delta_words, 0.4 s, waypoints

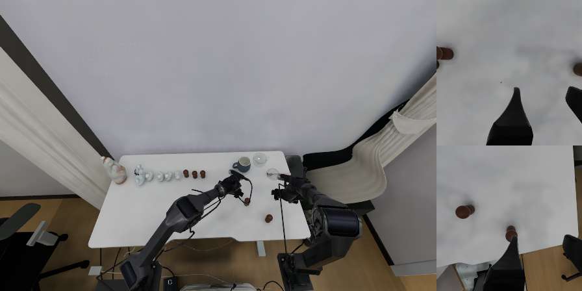R 334 866 352, 2 99 11, 98 0 -20, 61. L 72 933 430, 1 96 29, 88 13 -46, 61. Camera 1057, 0 78 63, 100 -1 0

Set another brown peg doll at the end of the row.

R right 46 up 20 near 14 tipaway 4 ccw 2 tipright 3 open 1 L right 57 up 2 near 36 tipaway 7 ccw 8 tipright 5 open 1
